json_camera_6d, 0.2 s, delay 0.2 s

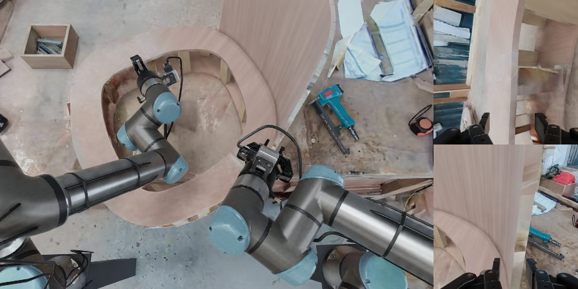R 145 9 727, 41 -47 78, 87 45 -19, 36. L -268 -261 975, -45 -54 71, 23 69 68, 61. Camera 999, 2 -35 -94
{"right": {"position": [0.145, 0.009, 0.727], "rotation": [0.265, -0.758, -0.596, 0.871, 0.453, -0.189], "gripper": 0.036}, "left": {"position": [-0.268, -0.261, 0.975], "rotation": [0.861, -0.473, 0.187, 0.232, 0.693, 0.683], "gripper": 0.061}}

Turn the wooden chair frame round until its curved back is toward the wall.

{"right": {"position": [0.142, 0.015, 0.729], "rotation": [0.311, -0.720, -0.621, 0.843, 0.511, -0.170], "gripper": 0.037}, "left": {"position": [-0.268, -0.260, 0.975], "rotation": [0.861, -0.473, 0.188, 0.232, 0.693, 0.682], "gripper": 0.061}}
